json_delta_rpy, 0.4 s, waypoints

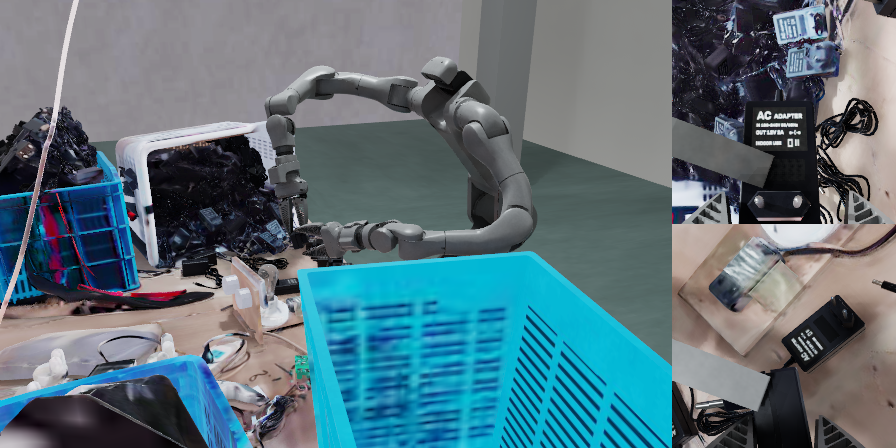R 476 -43 162, -2 43 -90, 74 -60 -30, 35. L 470 1 146, 48 -83 -29, -25 19 -95, 67. Camera 976 1688 843, -32 -88 -34, -94 34 0

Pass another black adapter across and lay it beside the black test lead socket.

{"right": {"position": {"x": 0.2, "y": -0.2, "z": 0.1}, "rotation": {"roll": 0.1, "pitch": 0.0, "yaw": 0.0}, "grip": 0.00}, "left": {"position": {"x": 9.5, "y": -7.9, "z": 1.5}, "rotation": {"roll": -0.1, "pitch": -0.3, "yaw": 0.3}, "grip": 0.21}}
